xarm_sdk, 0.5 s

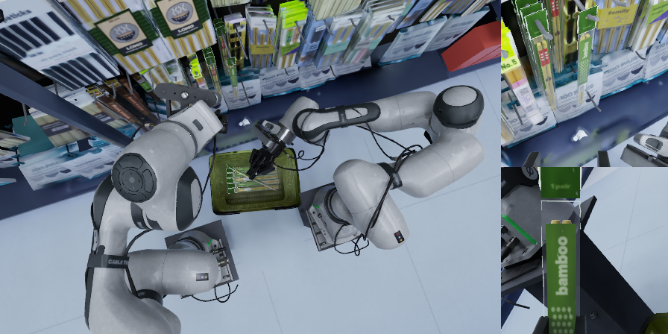R 203 -13 482, -51 81 -30, 76 25 -61, 21. L 348 54 858, 48 -34 -81, -50 -86 6, 42. Camera 98 29 1514, 13 -5 -99, -31 -95 1
right.set_servo_cartesian([203.1, -13.2, 482.2, -116.4, -47.3, 52.1])
right.set_gripper_position(201)
left.set_servo_cartesian([348.1, 53.7, 858.3, 175.6, -35.8, -27.4])
left.set_gripper_position(402)

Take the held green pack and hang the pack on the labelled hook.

right.set_servo_cartesian([208.0, -52.1, 545.9, -96.2, -52.0, 35.0])
right.set_gripper_position(3)
left.set_servo_cartesian([323.9, 11.0, 851.4, 169.7, -35.5, -25.9])
left.set_gripper_position(404)
